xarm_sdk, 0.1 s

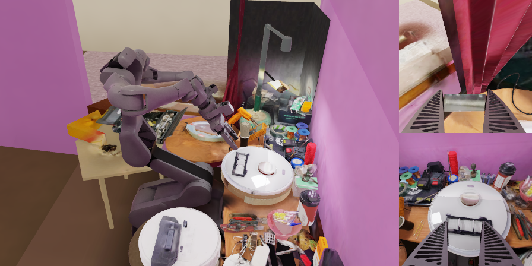R 538 -201 400, 60 -1 -80, -2 -100 0, 73. L 415 654 67, 42 39 -82, 67 -74 -1, 94. Camera 505 -1552 1370, -8 82 -56, 99 10 0
right.set_servo_cartesian([538.0, -201.1, 399.8, -179.7, -37.0, -1.1])
right.set_gripper_position(514)
left.set_servo_cartesian([415.0, 653.8, 67.2, -179.6, -35.0, 41.7])
left.set_gripper_position(665)

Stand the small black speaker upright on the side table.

right.set_servo_cartesian([536.1, -200.2, 397.8, -179.9, -36.7, -0.8])
right.set_gripper_position(524)
left.set_gripper_position(512)
